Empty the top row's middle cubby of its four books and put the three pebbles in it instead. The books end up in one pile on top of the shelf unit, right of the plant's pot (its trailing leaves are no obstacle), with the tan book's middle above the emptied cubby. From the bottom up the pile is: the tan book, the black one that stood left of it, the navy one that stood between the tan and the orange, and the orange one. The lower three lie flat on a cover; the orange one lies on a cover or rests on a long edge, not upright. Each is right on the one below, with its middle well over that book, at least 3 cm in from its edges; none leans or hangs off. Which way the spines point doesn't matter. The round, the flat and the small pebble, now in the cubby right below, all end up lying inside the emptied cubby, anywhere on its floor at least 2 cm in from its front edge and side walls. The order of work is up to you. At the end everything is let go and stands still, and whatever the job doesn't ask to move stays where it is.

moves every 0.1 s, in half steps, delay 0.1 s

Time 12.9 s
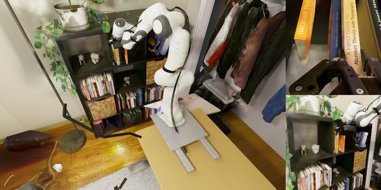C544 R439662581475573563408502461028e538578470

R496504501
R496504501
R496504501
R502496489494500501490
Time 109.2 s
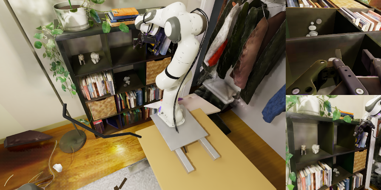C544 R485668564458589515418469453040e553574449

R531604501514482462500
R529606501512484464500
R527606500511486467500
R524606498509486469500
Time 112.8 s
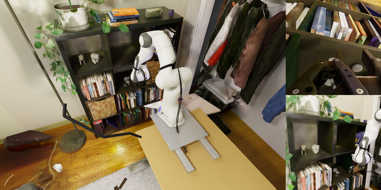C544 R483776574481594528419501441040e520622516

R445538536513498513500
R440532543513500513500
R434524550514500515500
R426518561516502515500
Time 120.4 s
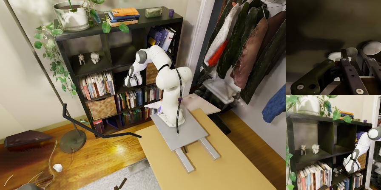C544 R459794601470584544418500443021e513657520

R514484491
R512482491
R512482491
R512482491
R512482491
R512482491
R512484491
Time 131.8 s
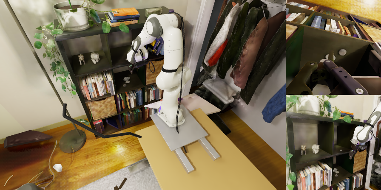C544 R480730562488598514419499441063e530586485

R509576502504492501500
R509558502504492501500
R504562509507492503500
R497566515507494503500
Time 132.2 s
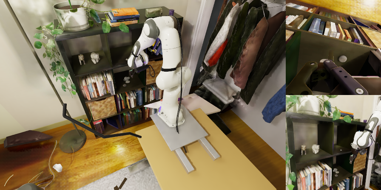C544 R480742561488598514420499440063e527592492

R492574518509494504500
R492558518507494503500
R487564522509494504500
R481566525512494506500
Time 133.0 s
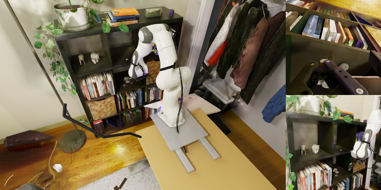C544 R477765563484597519420499440063e518609506

R457566537517492510500
R464550531514492507500
R458550539514490509500
R450546549517488510500
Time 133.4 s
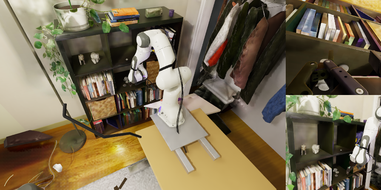C544 R473775566480595524421499439063e515620512

R442546559519488512500
R452534550517490510500
R450528559517488510500
R444520567517486512500
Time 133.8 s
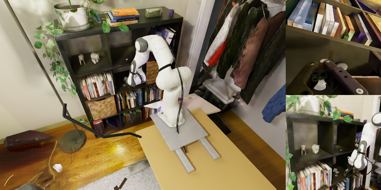C544 R467782571475593528423499436063e513630515

R436514579518484514500
R447506570515486513500
R454504568515488511500
R459502563514488509500
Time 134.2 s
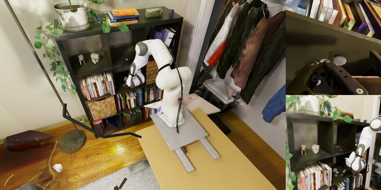C544 R460787579469590531426499432063e513639518

R460500557514488509500
R460498550512490509500
R465496545510490508500
R475490535510492506500
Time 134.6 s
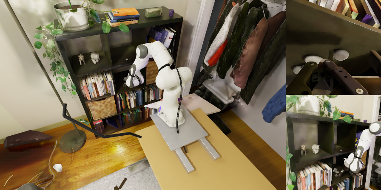C544 R454790585465587534429499430063e514646520

R483488533507494504500
R486486530507494503500
R485486530504494501500
R485488530504496501500
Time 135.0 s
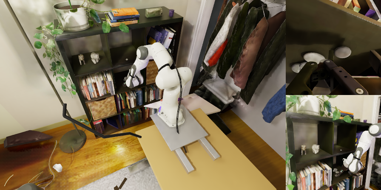C544 R453790588463586535429499429063e515650521

R485488530504496501500
R486488528504496501500
R489488521
R491488514
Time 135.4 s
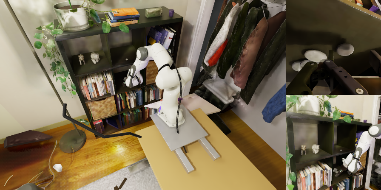C544 R452791591463586536429499429063e515651521

R493486512
R494484510
R494482510502494500500
R494480510502494500500
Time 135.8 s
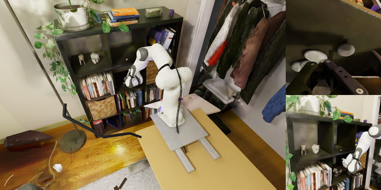C544 R452792591463586536429499429063e515652521

R494480510502494500500
R494480510
R494480510
R494480510
R496482509
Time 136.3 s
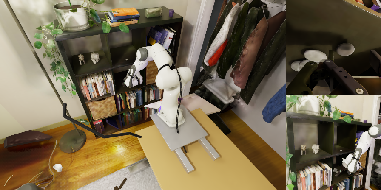C544 R451791592463586536430500428063e515652521

R499486506
R502488501
R502492500
R501492498
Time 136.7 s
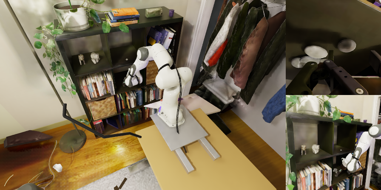C544 R451790593462585536431500428063e516652522

R501492496
R501492496
R501492498
R501492498
R501492498
R501492498
R501492498
R501492498
R503492497
R503494495
R503496495
R504498493
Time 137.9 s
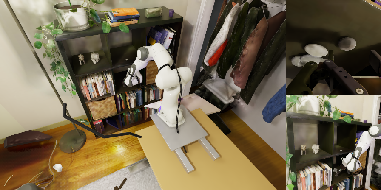C544 R450790593462585536431500428063e516652522

R504498493
R504498493
R494518501500498500500
R484538510500494500500
R475550518500494500500
R470562528
R470566532
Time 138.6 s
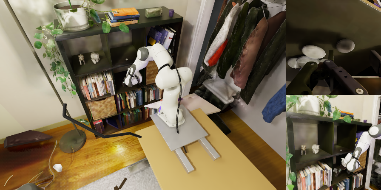C544 R449792593463586534433500426063e516654522

R470568530505500505500
R475560526505500505500
R478550522505500505500
R484536518
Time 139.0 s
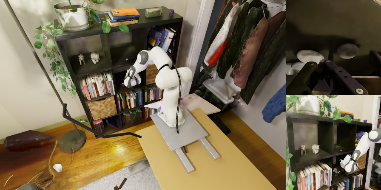C544 R446798596462586533434500425063e516662521

R487526515
R490518511
R494516508
R495514505500500502460
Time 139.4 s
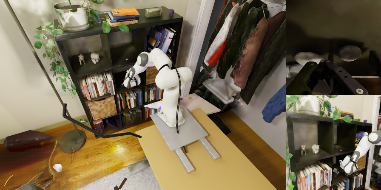C544 R445800597461586534434500425063e516666521

R495516503500500502460
R495516503500502502460
R495516503502502501460
R495516503502502501461
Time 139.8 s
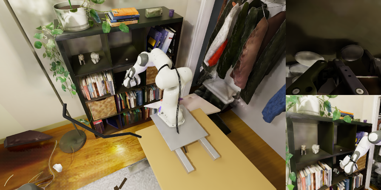C544 R445800598461586534434500425040e516666521

R495516503502502501461
R495516503502502501461
R495516503
R495516503
R496516501
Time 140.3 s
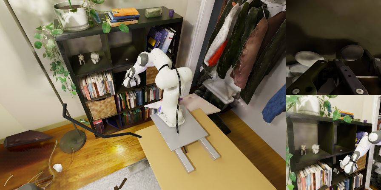C544 R445800598461586534434500425040e516666521

R496516499
R502498489
R508482482
R523456466
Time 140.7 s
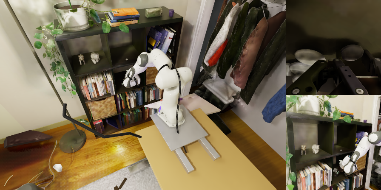C544 R444800599461585535434500425040e516666521

R538432450
R537434454
R537442465
R531456476
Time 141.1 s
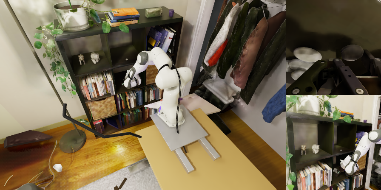C544 R446796594460584535435501424040e516662521

R527468485
R524476488
R520480489
R519480492
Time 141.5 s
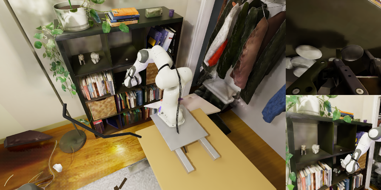C544 R447794593460585535435501424040e516658522

R519478492
R517478494
R517478494
R517478494
R517478494
R517478494
R516482490
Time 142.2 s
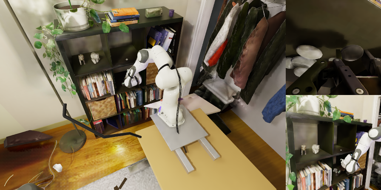C544 R447794594460585535435501424040e516657522

R515488486
R510496483
R507504484
R505508486
